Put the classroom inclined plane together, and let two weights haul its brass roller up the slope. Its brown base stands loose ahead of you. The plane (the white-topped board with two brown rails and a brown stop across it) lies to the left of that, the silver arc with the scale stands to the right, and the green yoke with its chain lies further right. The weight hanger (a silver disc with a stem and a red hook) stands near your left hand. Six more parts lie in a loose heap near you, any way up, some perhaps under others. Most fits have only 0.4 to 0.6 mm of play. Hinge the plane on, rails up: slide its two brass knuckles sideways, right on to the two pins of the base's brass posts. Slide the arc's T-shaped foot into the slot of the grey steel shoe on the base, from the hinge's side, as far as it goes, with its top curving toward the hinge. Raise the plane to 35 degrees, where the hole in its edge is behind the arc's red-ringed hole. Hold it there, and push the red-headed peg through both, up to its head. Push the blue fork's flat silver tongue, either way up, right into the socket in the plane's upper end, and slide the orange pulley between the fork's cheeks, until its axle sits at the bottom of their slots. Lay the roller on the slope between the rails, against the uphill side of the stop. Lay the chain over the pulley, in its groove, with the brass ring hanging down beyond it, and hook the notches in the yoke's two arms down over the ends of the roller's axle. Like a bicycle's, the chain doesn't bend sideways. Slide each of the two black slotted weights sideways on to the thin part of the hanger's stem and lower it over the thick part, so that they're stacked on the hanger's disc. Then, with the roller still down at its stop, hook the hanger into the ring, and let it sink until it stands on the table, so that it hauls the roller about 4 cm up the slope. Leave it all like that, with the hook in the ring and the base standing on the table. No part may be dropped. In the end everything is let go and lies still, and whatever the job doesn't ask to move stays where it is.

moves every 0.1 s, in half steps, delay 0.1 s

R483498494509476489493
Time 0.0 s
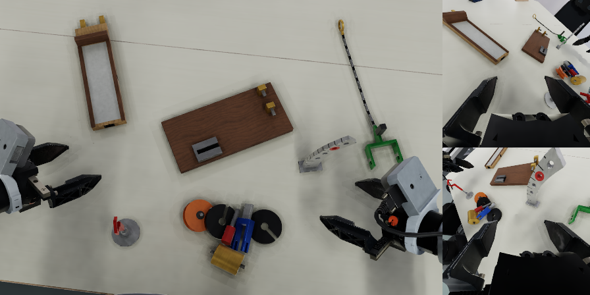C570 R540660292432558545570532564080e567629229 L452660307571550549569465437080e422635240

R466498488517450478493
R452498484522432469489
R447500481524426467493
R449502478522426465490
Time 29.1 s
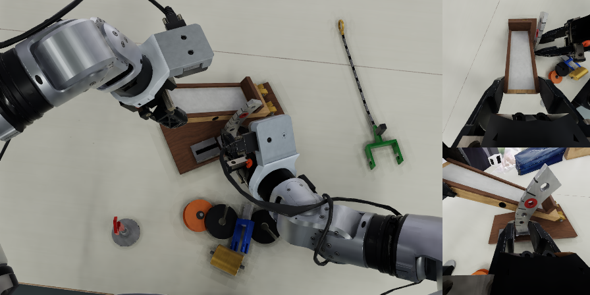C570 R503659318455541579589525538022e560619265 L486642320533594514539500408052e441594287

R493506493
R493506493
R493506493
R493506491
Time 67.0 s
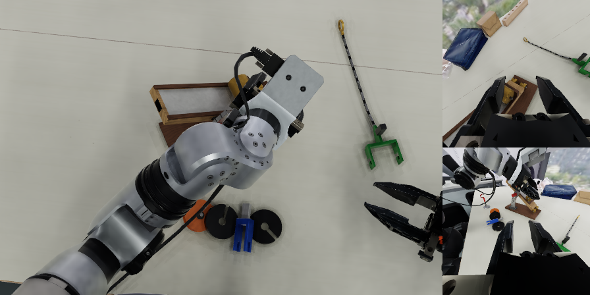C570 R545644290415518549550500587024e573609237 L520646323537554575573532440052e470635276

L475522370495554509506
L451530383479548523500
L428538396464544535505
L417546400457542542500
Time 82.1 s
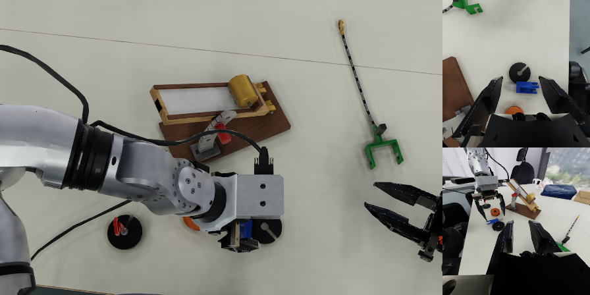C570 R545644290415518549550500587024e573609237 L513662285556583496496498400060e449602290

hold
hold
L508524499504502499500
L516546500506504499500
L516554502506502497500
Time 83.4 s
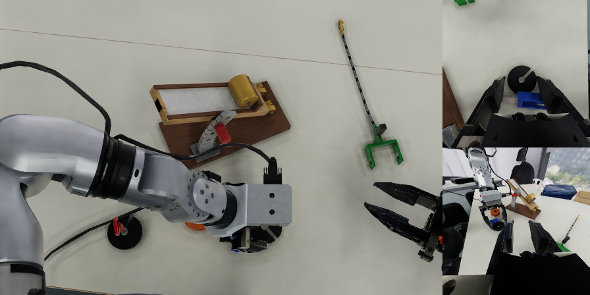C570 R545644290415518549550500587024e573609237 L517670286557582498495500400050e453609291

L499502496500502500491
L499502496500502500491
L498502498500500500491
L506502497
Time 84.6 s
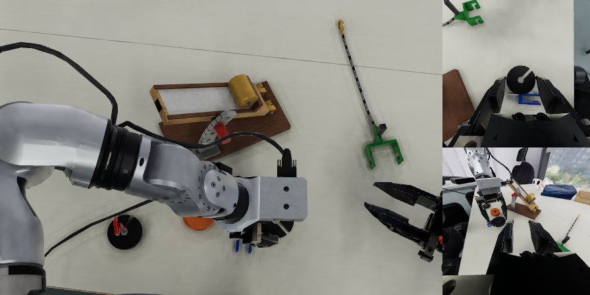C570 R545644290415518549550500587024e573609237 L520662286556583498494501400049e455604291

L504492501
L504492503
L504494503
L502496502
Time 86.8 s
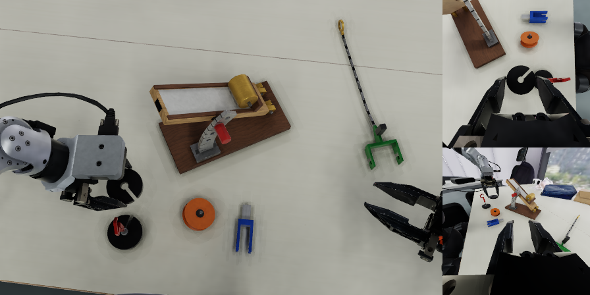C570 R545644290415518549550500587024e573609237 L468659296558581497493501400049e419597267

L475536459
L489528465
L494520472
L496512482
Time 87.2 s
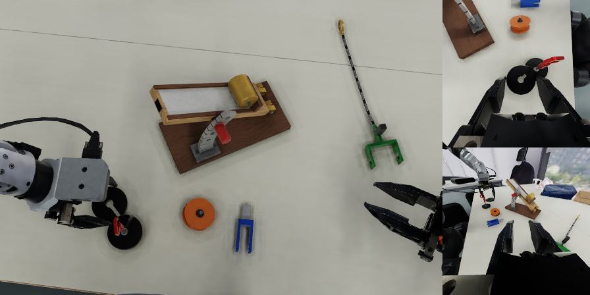C570 R545644290415518549550500587024e573609237 L463664292558581496491502400049e418597264

L494508487
L495508489
L495508489
L496508488
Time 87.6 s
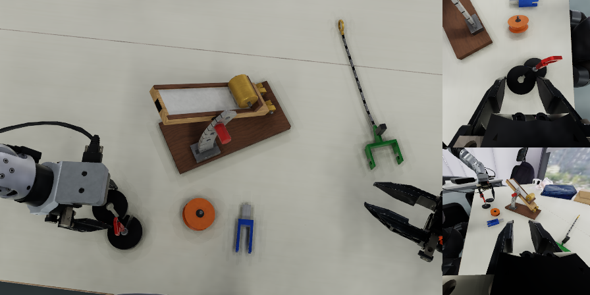C570 R545644290415518549550500587024e573609237 L463664291558581497491502400049e418597264

L497506490
L497504492
L497504494
L498502496
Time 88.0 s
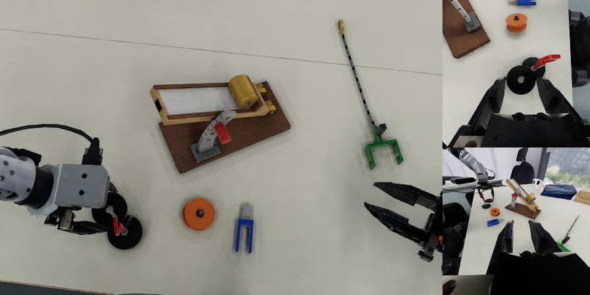C570 R545644290415518549550500587024e573609237 L463665290558582496491501400049e417598264

hold
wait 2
L504500498
L505502493501500504490
L505502491
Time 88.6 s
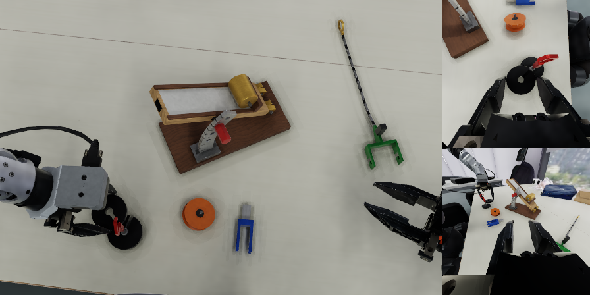C570 R545644290415518549550500587024e573609237 L463665289558582495491500400049e417597264

L503502492
L505500495
L507500495
L509500491
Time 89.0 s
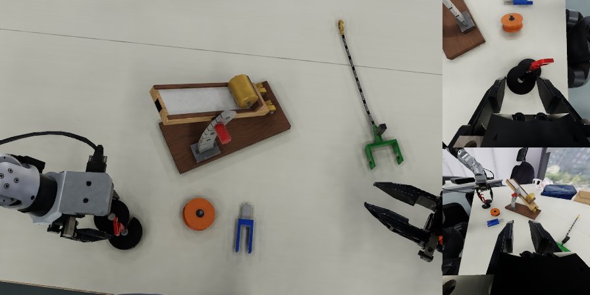C570 R545644290415518549550500587024e573609237 L464665288556582495491500400049e417597263

L511500489
L512500486
L512500486
L512500486
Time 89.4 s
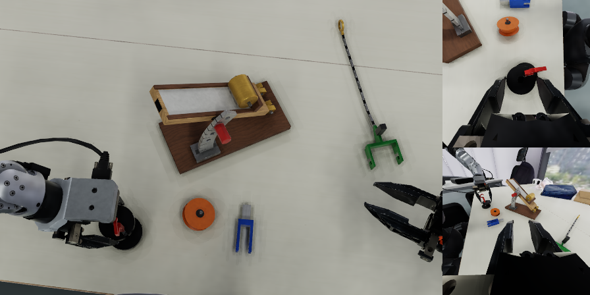C570 R545644290415518549550500587024e573609237 L466665286556582495491500400049e417597263

L511500489
L509500491
L507500493
L503502496
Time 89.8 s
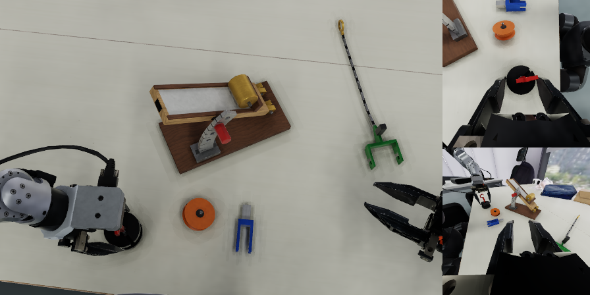C570 R545644290415518549550500587024e573609237 L468665283556582495491500400049e417597263

L500504500
L500506502
L500506502
L500508500
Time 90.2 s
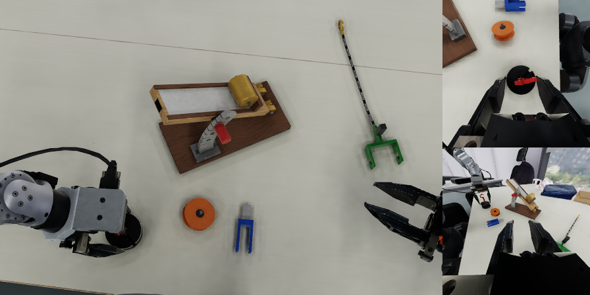C570 R545644290415518549550500587024e573609237 L468665283556583495491500400049e417597263

L498508500
L498506498
L500506500
L500508500
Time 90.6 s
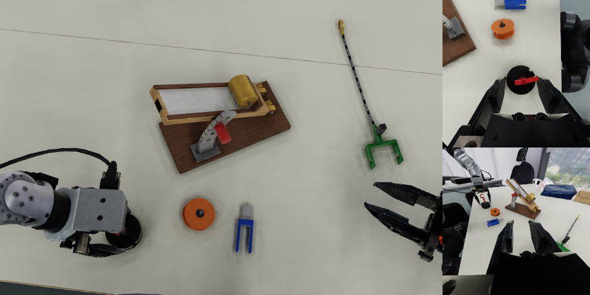C570 R545644290415518549550500587024e573609237 L468666283556583495491500400049e417598263

L498510500
L498508500
L500504500
hold
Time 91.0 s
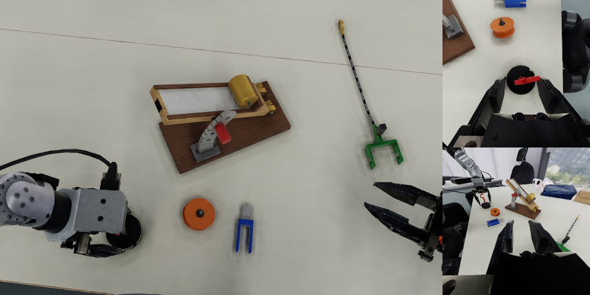C570 R545644290415518549550500587024e573609237 L468667283556583495491500400049e417598264

hold
L500498500500500498490
L502494500
L502492500
L502492500
L502494500
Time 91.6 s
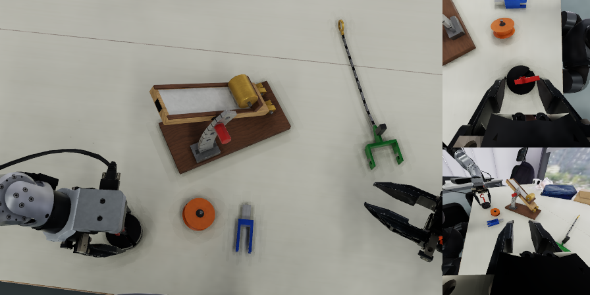C570 R545644290415518549550500587024e573609237 L468667283557582496491501400049e417598264

L502498502
L500500502
L500502502
hold
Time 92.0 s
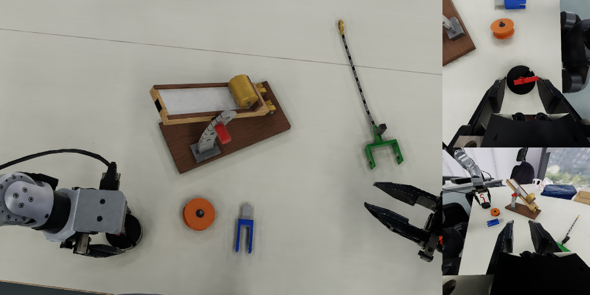C570 R545644290415518549550500587024e573609237 L468667283557582496491501400049e417598263

L500504500
L502506500
L502508500
L502504500
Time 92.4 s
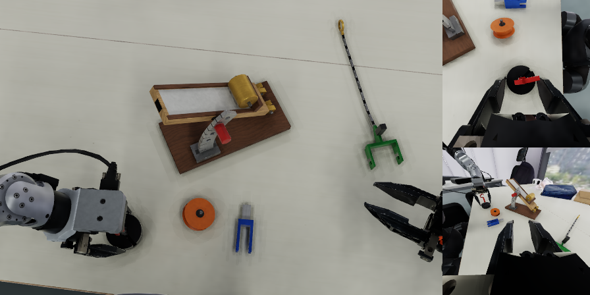C570 R545644290415518549550500587024e573609237 L468667283557582495491500400049e417598264

hold
hold
hold
L500500500502500500514
L500500500502500500513
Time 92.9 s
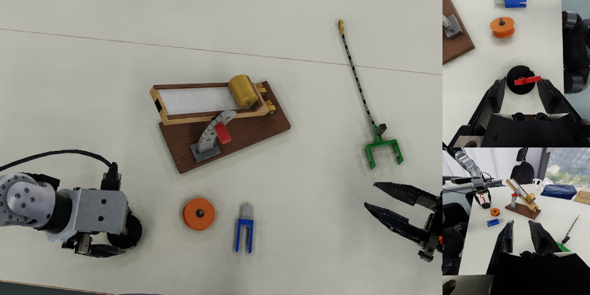C570 R545644290415518549550500587024e573609237 L468668284557582496491500400050e417598264

L500500500500500500509
hold
L482472498
L466444500
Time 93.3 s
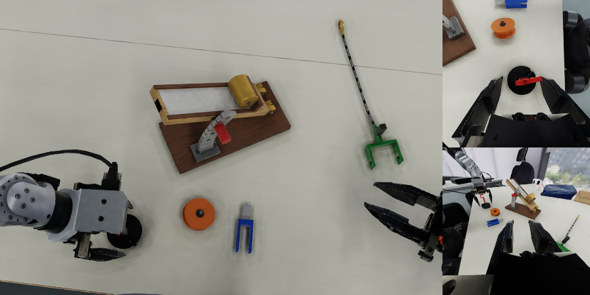C570 R545644290415518549550500587024e573609237 L468667284557582496491501400060e417598263

L489440493511524507500
L528456480518548512500
L556482469525566519494
L564498468527568525494
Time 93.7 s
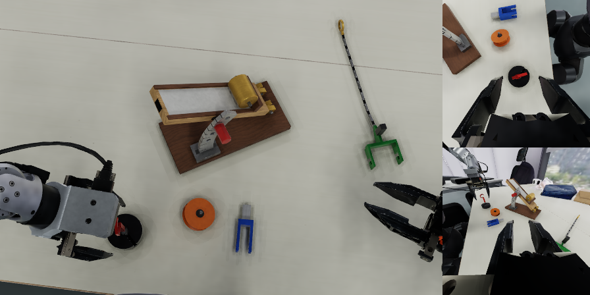C570 R545644290415518549550500587024e573609237 L468659282552585492475506403059e417594261

L569504471530570526492
L568506477532568526495
L565506490533566524493
L568506497533566524500
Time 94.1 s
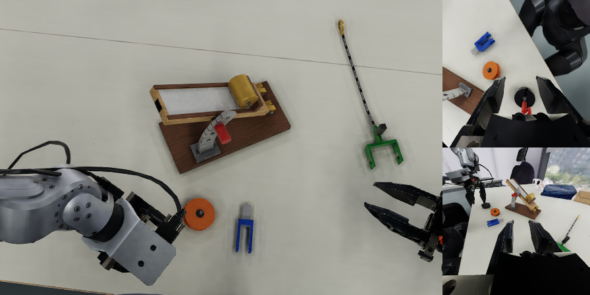C570 R545644290415518549550500587024e573609237 L481659275535593486434513426050e426597275

L568504513535564524494e617514580
L572504523535564524500e625504561
L576502541535562522494
L580500544535566522495
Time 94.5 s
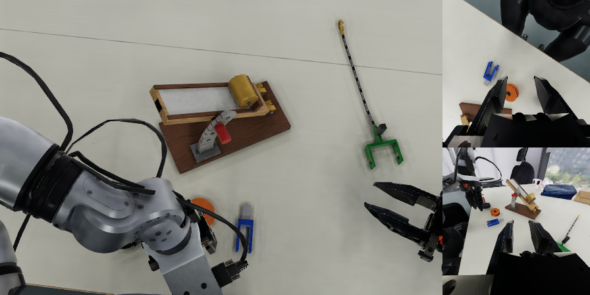C570 R545644290415518549550500587024e573609237 L496660275514599493405512469042e448599289

L567502538529558519493
L559502535526548515500
L542500529519534510500
L535498524515526508500
